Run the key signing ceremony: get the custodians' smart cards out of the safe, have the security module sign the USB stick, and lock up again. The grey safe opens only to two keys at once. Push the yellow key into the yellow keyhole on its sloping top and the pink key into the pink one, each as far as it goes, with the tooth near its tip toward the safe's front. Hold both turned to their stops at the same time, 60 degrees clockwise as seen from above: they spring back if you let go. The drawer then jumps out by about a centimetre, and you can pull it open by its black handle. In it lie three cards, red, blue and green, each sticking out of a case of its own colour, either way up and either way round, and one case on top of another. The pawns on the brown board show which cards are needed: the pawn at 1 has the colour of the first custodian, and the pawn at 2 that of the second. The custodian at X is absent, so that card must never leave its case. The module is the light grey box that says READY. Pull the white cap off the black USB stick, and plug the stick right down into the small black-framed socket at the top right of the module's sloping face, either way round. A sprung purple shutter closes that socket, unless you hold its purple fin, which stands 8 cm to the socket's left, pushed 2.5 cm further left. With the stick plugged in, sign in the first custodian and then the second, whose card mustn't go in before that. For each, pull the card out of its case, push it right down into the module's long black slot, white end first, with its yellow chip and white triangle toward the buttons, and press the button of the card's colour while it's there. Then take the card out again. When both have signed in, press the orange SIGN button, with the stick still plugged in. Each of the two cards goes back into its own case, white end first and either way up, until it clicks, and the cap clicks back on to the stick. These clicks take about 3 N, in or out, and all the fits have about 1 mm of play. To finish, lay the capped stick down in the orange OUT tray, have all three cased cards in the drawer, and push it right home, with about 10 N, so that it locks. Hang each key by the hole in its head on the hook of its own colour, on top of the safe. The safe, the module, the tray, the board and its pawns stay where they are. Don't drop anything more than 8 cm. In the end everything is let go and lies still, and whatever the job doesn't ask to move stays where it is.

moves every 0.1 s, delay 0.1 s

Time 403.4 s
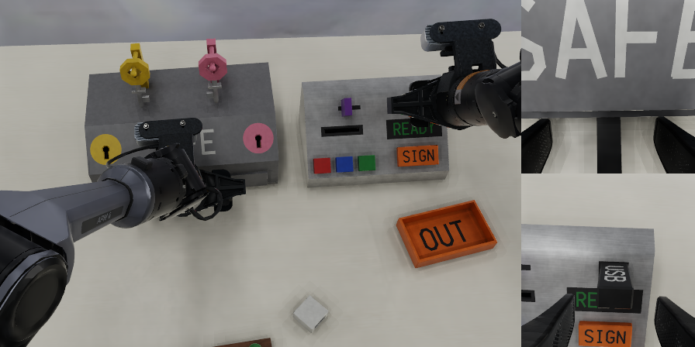C556 R557649378496579562600500506054 L473679360495589546600501508073

L502495503
L502495503
L502494503
L502494503
L502495503
L502495503
L502495503
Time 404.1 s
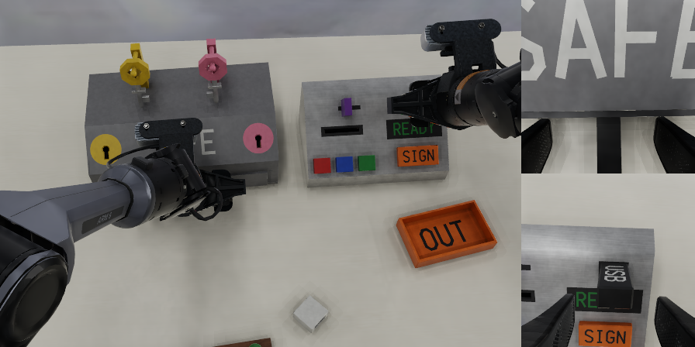C556 R557649378496579562600500506054 L473679360495589546600502508073

L501495503
L501496502
L501496503
L501496503
L501496502
L501497502
L501497502
L501496503
L502496503
L501496503
L501496503501499498481
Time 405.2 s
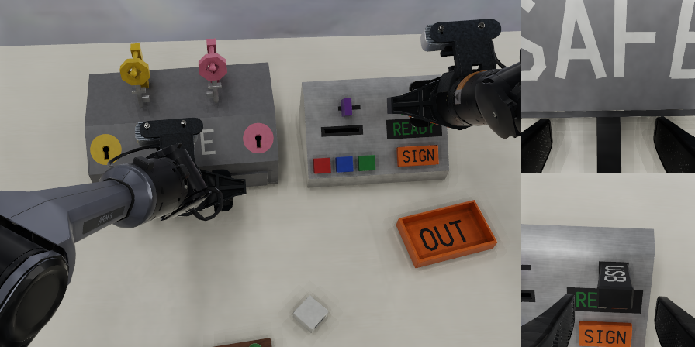C556 R557649378496579562600500506054 L473679360494589546600502508073

L501496503501500498481
L500497502501499498490
L498498502
L498498502
